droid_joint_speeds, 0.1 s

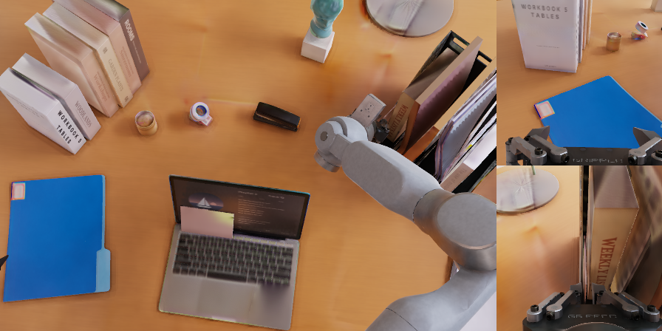R joints -149 -51 80 82 146 13 56, 670 -399 140, 55 -45 -71, -63 -78 0, 13. L joints 112 -69 -90 -114 -13 29 69, 291 452 152, 73 -32 -60, -38 -92 3, 102. Camera 58 -128 1302, 37 3 -93, 8 -100 0

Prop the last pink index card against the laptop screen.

[-0.06, -0.03, 0.00, -0.10, 0.01, -0.02, -0.04, 0.88, 0.00, 0.00, 0.00, 0.00, 0.00, 0.00, 0.00, 0.00]
